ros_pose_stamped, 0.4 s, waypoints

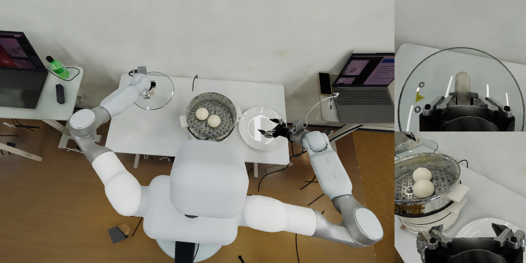R 454 -352 273, 52 53 -67, 71 -70 -1, 90. L 699 331 177, 49 9 -87, 19 -98 1, 22. Camera -18 -8 1359, 35 2 -94, 8 -100 1
right_pose: {position: {x: 0.4543, y: -0.3522, z: 0.2729}, orientation: {x: -0.844, y: -0.350, z: -0.373, w: 0.159}}
right_gripper: {position: 0.0901}
left_pose: {position: {x: 0.6994, y: 0.3308, z: 0.1768}, orientation: {x: -0.962, y: -0.091, z: -0.258, w: 0.021}}
left_gripper: {position: 0.0224}

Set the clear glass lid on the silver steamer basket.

right_pose: {position: {x: 0.4543, y: -0.3522, z: 0.2728}, orientation: {x: -0.845, y: -0.350, z: -0.372, w: 0.159}}
right_gripper: {position: 0.0903}
left_pose: {position: {x: 0.6488, y: 0.2247, z: 0.2931}, orientation: {x: -0.961, y: 0.092, z: -0.258, w: -0.034}}
left_gripper: {position: 0.0000}
